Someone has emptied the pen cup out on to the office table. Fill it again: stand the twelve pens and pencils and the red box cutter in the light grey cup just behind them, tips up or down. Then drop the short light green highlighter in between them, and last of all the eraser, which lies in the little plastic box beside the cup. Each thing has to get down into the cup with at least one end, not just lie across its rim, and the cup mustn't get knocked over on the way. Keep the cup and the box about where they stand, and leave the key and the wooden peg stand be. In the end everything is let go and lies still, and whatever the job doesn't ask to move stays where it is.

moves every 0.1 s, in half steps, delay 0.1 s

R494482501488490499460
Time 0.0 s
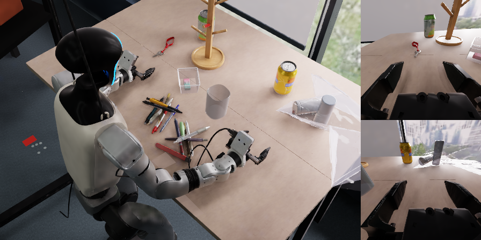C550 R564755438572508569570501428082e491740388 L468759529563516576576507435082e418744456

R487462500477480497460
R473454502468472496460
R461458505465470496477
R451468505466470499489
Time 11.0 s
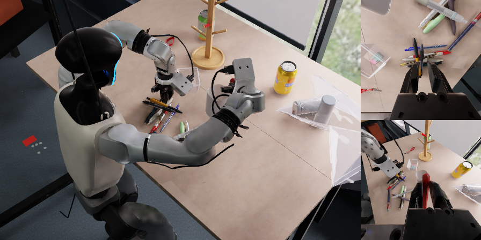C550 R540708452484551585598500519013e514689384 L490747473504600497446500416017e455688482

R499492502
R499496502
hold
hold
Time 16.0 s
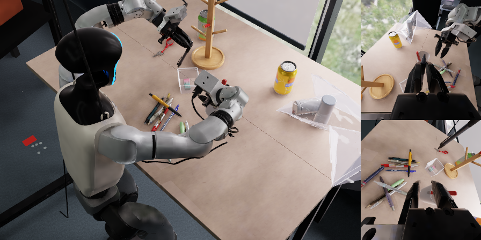C550 R518732466450559564553462576024e514703399 L508708492576551461455499411009e435687490

R473528469484466468500
R475528470484466468500
R476528469483466467500
R478528470483466467500
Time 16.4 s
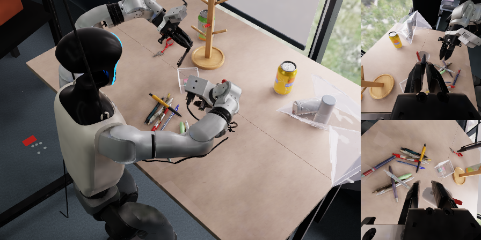C550 R513735462451572550530460587024e515701398 L508708492577551461455499411009e435687490

R479528469483466467500
R478530470484466468500
R479530469484468468500
R480528470484468468500
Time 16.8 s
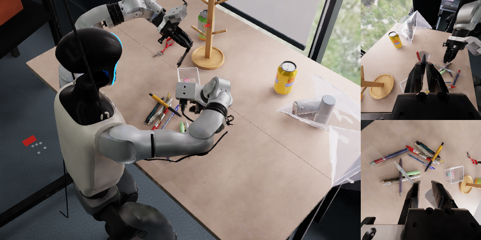C550 R509738458457584534504464593024e515698398 L508708492577551461455499411009e435687490

R481528473484468468500
R484530472484468468500
R482530471486468466500
R482530471486468466500
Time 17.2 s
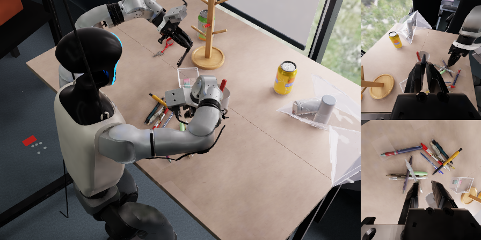C550 R505742453468592521480472594024e515696398 L508708492577551461455499411009e435687490

R484530472486468466500
R493522482490480477500
R492522484489482479500
R492520484490482480500e497486513
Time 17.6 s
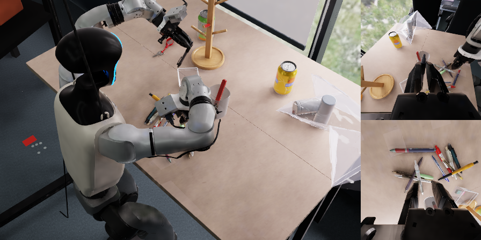C550 R501745450480597511461482590024e514694399 L508708492577551461455499411009e435687490

R492520484490480480500e496484515
R495518486493488487500
R496520489493490487500
R497520490494488485500
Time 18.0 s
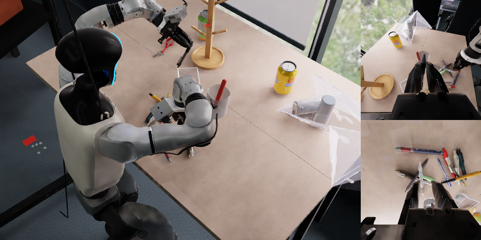C550 R500747448488599506451489586024e514692401 L508708492577551461455499411009e435687490

R497520490492486484500
R500520490492486484500
R500516493494490485500
R502512494496494489500
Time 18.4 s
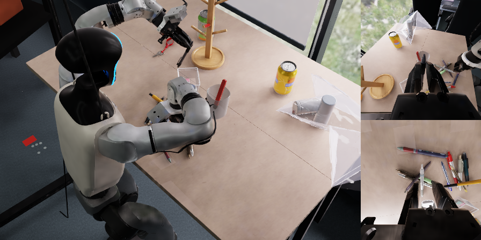C550 R498750447495600502444495582024e514692402 L508708492577551461455499411009e435687490

R504508495496498495500
R505506496
R504504498
R502504497
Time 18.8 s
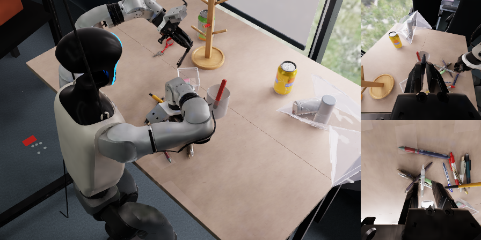C550 R498750446497600501442497582024e513693403 L508708492577551461455499411009e435687490

R502504497
R504502498
hold
hold
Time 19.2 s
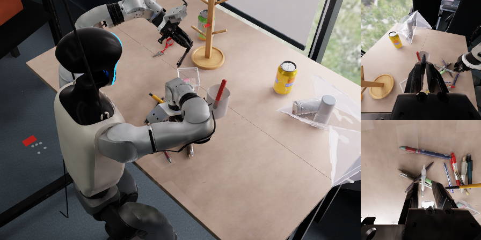C550 R498751446498600500442499581024e513693403 L508708492577551461455499411009e435687490

hold
R503520500
R504538498501502498500
R504546498
R503542500
R502534501
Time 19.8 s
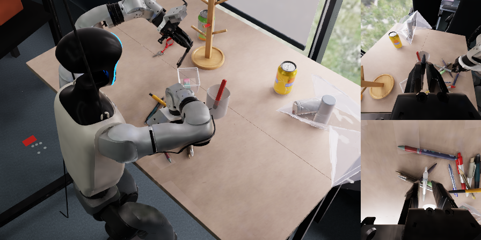C550 R499756446499600500442499582024e513696404 L508708492577551461455499411009e435687490

R502528501
R502522501
R499518502
R497510500500500500494
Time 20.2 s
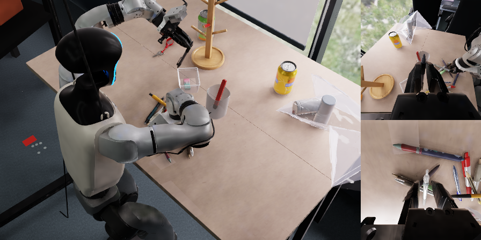C550 R499761446499600500442499582024e513698404 L508708492577551461455499411009e435687490

R497506500500500500494
R498502499500500503485 L521492489496496495493
R498502499500500503488 L543484477491490488493
R498490499500500503487 L561476466486486482493
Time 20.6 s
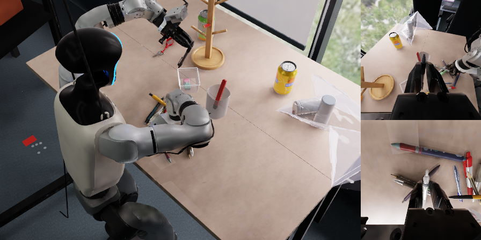C550 R500762446500600501442499582012e513699405 L511707491578549461456499410009e436687490

R498476499499500502490 L567474463483484479493
R497472500500500500491 L555480464483488482493
R494462501502506507491 L557484466483486482493
R498456499504512511491 L564488463483486479493
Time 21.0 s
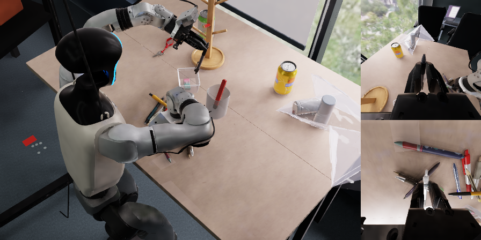C550 R500759446500600501442500582010e513697404 L521704485586537465464496407009e442689489

R500460500504512511491 L554490466485488483493
R499456502506520515491 L546498473488488483493
R499448502509528522491 L541508479489488484493
R506438502510536526491 L534532478491494488507
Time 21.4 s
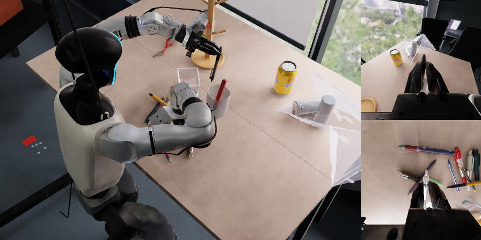C550 R501752445494600503451495587010e514694400 L531704479591526469470491405009e447693488

R504436505512536527491 L521544486495498494500
R505448506510534526491 L509562495
R508458506510532523491 L503576500
R507470508510526520491 L500572497
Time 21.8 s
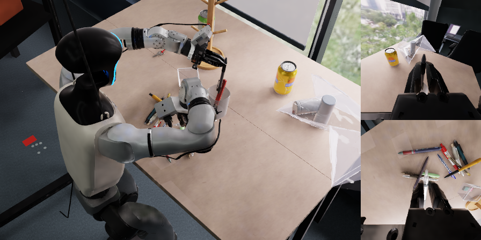C550 R503743445482598511471484594010e515691394 L535714476592522469471487405009e449700487

R511470506510528520491 L498570496
R514468508510532523491 L500574497e500552490
R512474507508526519491 L500558497e500544490
R512472507510528520491 L506544502
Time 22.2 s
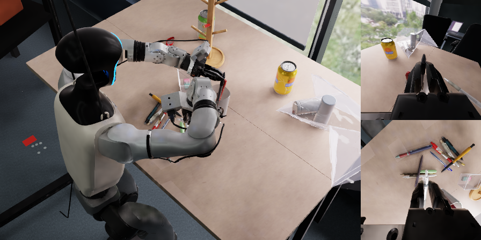C550 R506739446475595518489478597010e515690391 L534728476592523470472487405009e450708485

R515468507510532523491 L511536506505500496500
R524462508512538527491 L513538503
R524460511514538528491 L512532507
R527458511514540528491 L508518503504500501516
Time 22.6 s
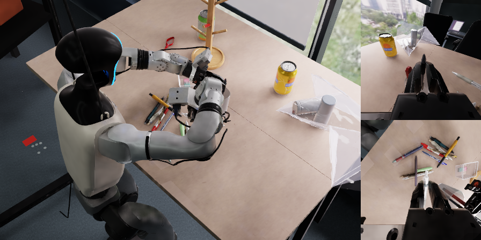C550 R510734446468590528510474596010e514690388 L537734476593521470472488405009e452713483

R527458511514540528491 L502510501504500501516
R527458511514540528491 L500490500504502501510
R530458510514538528491 L501476498
R531458509513538525491 L484468485514510511500
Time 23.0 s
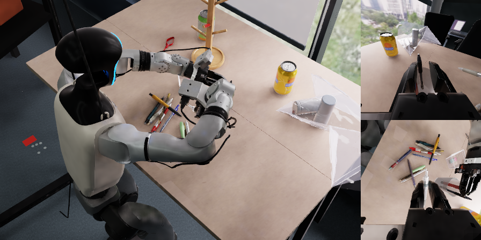C550 R515728447463583541536472589010e514689385 L537734477593522471473489404024e453712482

R533458510513540525491 L466466469521518521500
R533458510514540528491 L449484451528524529500
R533456513514540528491 L443508436527528534500
R536456512515540527491 L442524435529528535500
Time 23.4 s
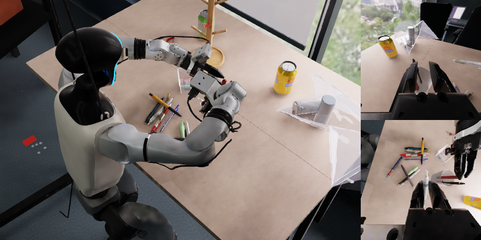C550 R520723448462575554558474577010e514689383 L532728474587536467465498406024e450705486

R537458511515540527491 L442528438529526535500
R539456512515540527491 L442532440530524533500
R540456511515540527491 L442534445530524533500
R540458511515540527491 L442536445530524533500
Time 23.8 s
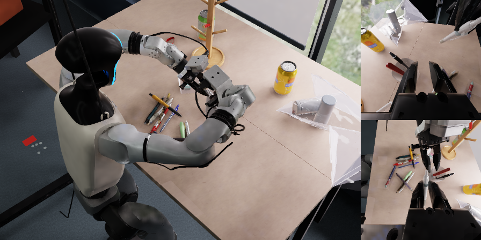C550 R527718450466567566578481560010e514689383 L523731464573557462451506413024e449699487

R539456512516540525491 L442538448530522533500
R540456511516540525491 L442540448530522533500e524488486
R540456511516540525491 L442540450530522533500e529490482
R543456510515540527491 L445536453531524532500
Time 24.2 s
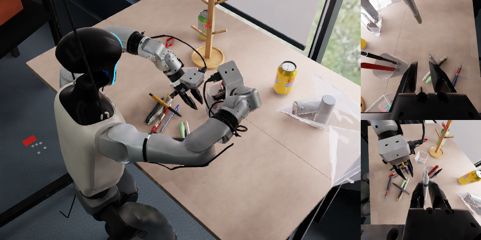C550 R534713451474558577592490539010e514688383 L514736455555575465438509422024e452695485

R543456510515540527491 L447532457532522530500
R527468508512526517491 L445540457533522533500
R511480506508512509491 L442544460532522534500
R499486504506502502491 L445542463532522534500
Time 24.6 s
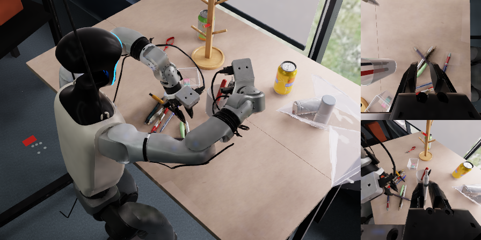C550 R540708452483551584598500520010e514688383 L506741445536589472425510434024e459692480

R500490503 L447542464531520532500
R499488504 L465528483523510520500
R499488504 L469526488521508519500
R499490502 L473526489521510519500
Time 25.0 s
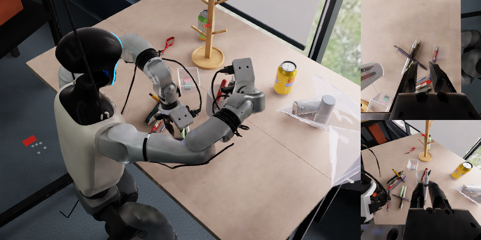C550 R540708452483550585598500519010e514688383 L498746438519597483417507445024e467691471

R499494502 L471528482520512520500
L481520495515506514500
L484518498511504511500
L486518499513504510500
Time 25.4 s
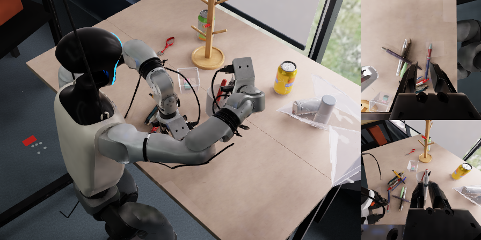C550 R540707452483549586598500519010e514688383 L495749435509599491413504451024e470691465

L487518497513506510500e511490473
L487516500511504509500e508486476
L488516499508504509500
L487518497507504510500
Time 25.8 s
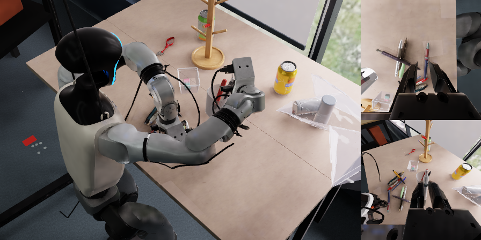C550 R540707452483549586598500519010e514687383 L493751433505600496411503455024e472690461

L488516499508504509500
L495514504509502505500
L500508507509500502500
L501506511
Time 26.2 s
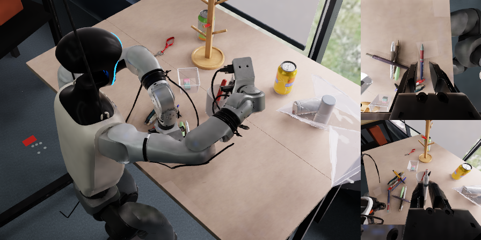C550 R540707452483549586598500519010e514687383 L491753431499600498410499457024e473691458

L501504511
L501504511
L500504510
L501502511
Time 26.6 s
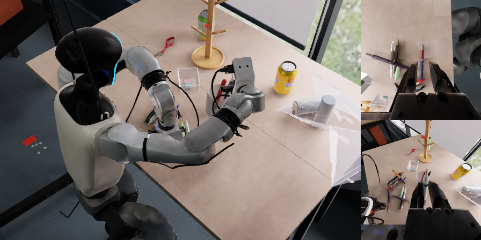C550 R540707452483549586598500519010e514687383 L491753431499600500410499457024e473691457

L501502508
L501502506
hold
hold
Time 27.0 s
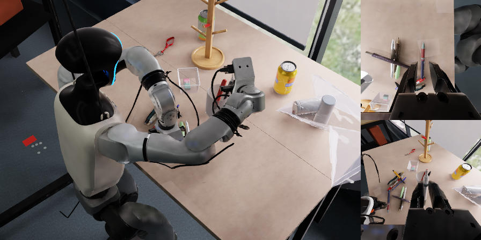C550 R540707452483549586598500519010e514687384 L491754432499600501410500457024e473691457

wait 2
R497488523505504504491 L497520500
R494476544512508507491 L496538502
R491466564519512512491 L497544500
R489464570523514513491 L501536498
R490470558517510511491 L503524500
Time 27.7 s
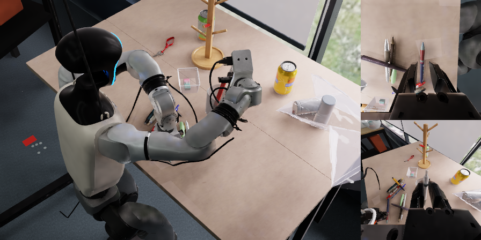C550 R539703460486542590599502515010e514688387 L490759433498600501410499457024e473695458

R491480561520510510491 L503520500
R491492571520514513491 L503520500
R489496557518510509491 L502516497
R492504547515508507491 L502514497
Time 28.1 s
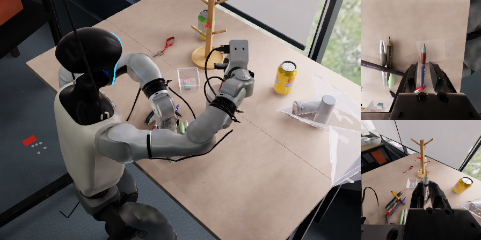C550 R537700471490530595599507508010e515690392 L490763433499600501410500457024e473697457

R494514541515508507491 L501512496
R489536537511504506507 L500508497500500500494
R493550525506502502500 L500504497500500500494
R493566512 L500502497500500500486
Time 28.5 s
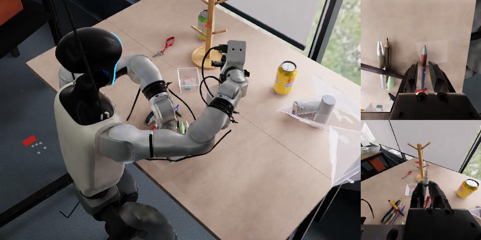C550 R536704478494523597599511504010e515695395 L491765433499600502410500456020e474698457

R492576507 L500500497499500502489
R494576501
R493576502 L500486497499502502492
R493578502 L500472497498502499492
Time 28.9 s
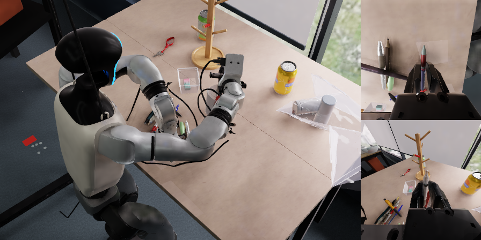C550 R536716478494522597599512503010e515702395 L491765433499600502410500456010e473698457

R496562502 L500472497498502499492
R500548503 L496454502494496498492
R504544505 L497436510490494493492
R502544504 L497430513490494493492
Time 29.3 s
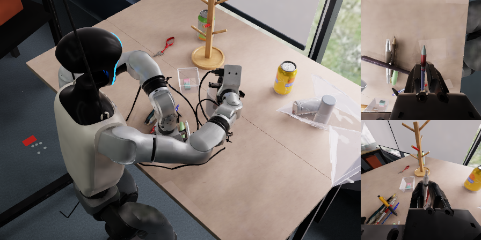C550 R536726479495521598599511503010e514707396 L492759434502600501411502455009e473695460

R504536505 L498432516483492489492
R504528505 L503432522479490484492
R502524504 L505438526478488483492
R502516501497498498514 L507440523479492481492
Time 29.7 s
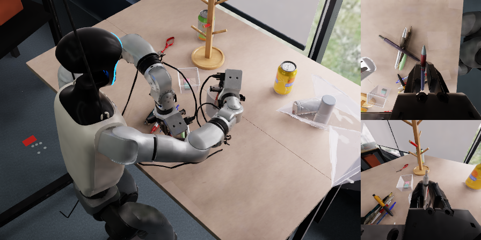C550 R537730480495521598599511503010e513710399 L492748441510599493415505447009e467688470

R497512500497496498510 L511438531476490479492
R492510501496496499505 L513442533479490479492
R493498502 L519444537480490477492
R495486504 L519444540479490479492
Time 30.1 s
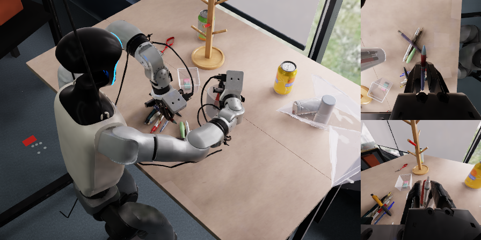C550 R538731480495521598599511503020e513710400 L493739448521596482421506440009e457685480

R498484503 L521448541480488480492
R496468479492496497500 L523444548478488476492
R496452456489494494500 L528438559474486472492
R496456436489494494500 L531436572473482469492
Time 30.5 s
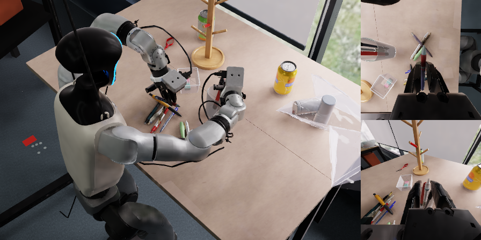C550 R539726478495523597600509503020e513707398 L496730457534590473428507431009e447684486

R486476436490490497500e503484437 L532440563475486470492
R487490445491492498500e499494449 L528450552481488475492
R491498443491492495500 L527450554481488475492
R495502438490492493500 L529448558480486474492
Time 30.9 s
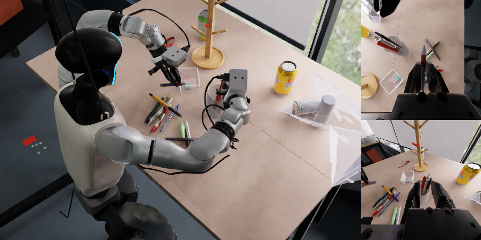C550 R539721466493528596600507505020e515703386 L499723468549580465436506423009e437685489

R496508439492494494500 L527452556481486475492
R494510440492494494500 L526450558481486475492
R495510441492494494500 L524450557481488475492
R497510442492494494500 L523452558483486477492
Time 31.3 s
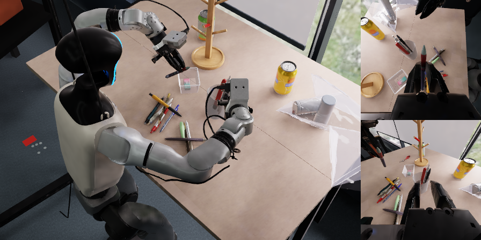C550 R540722455492533594600504507020e513701378 L503717478561569462444504417009e434686490

R497508465495494496500 L518464536489492484492
R498510470495496496500 L514468531491494485492
R498512473495496496500 L512472527491494485492
R500514467495498496500 L515470527491494485492
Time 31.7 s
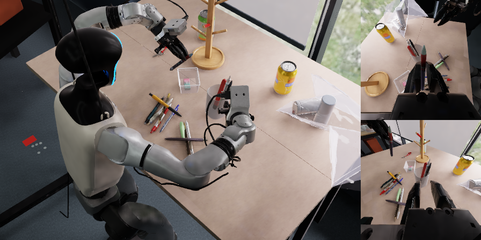C550 R539723448490536593600502509020e512699374 L505713486569561461450502413009e434687490

R500510474495496496500 L511472521491496488492
R500510477 L511474516493496490492
R500510480 L509478515495496491492
R500510480 L509480512495498491492
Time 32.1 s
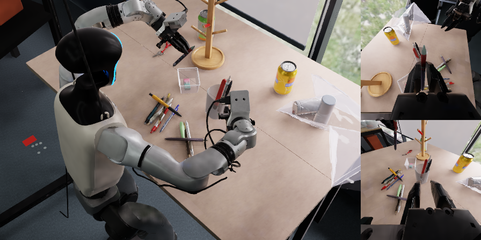C550 R539724444489537592599501511020e511699371 L507711490573556462454500411009e434688490

R500510480496500499500 L509480512495498491492
R499510482494498498500 L509478512495498491492
R500508487 L507482508496500492492
R500508490 L503484502498500493492
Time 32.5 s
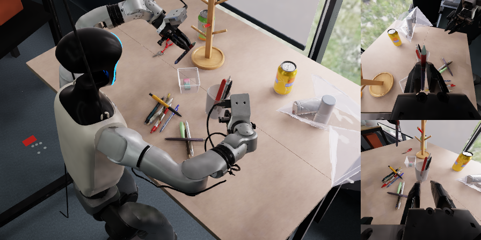C550 R539724442489538592599501511020e510698370 L508709492575553462455499410009e435688490

R500508493 L501488498
R499508494 L502488497
R501508496 L502488497
R502508494 L504488495
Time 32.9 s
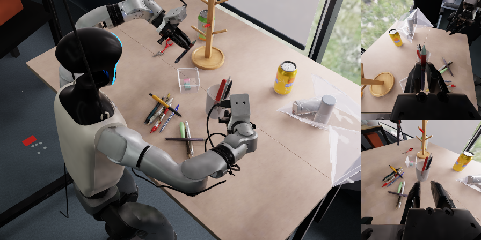C550 R539724442489538592599500512020e510698370 L508709493576553462456499410009e435688490

R501508496 L502490494
R500506497 L501492496
L501494496
L500496500
